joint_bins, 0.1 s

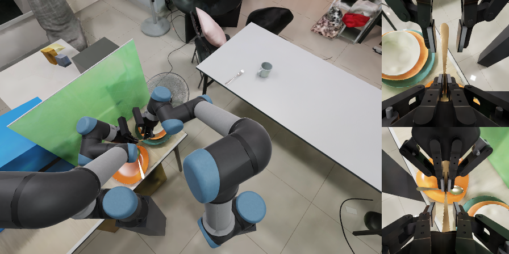R joints -150 -75 113 -130 -65 -83, 339 220 276, -18 38 -91, 92 40 -1, 28. L joints -180 -99 151 -155 -117 64, 319 273 238, 19 -46 -87, -92 -39 0, 6. Camera -143 -17 1229, 49 1 -87, 3 -100 1

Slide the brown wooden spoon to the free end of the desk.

128 128 128 128 128 128 85 128 128 128 128 128 128 0
